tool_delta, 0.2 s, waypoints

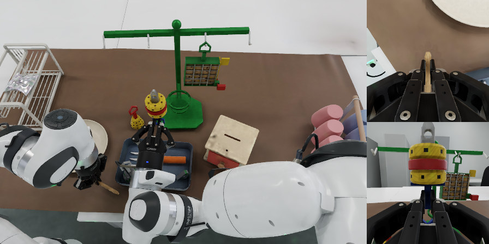R -82 624 397, 12 -17 98, 99 -1 -12, 12. L -296 797 257, -5 99 -10, 46 11 88, 9. Camera 856, 0 85 52, 100 0 0

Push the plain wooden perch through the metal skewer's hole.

R500500500500500500488 L496498487499500501491
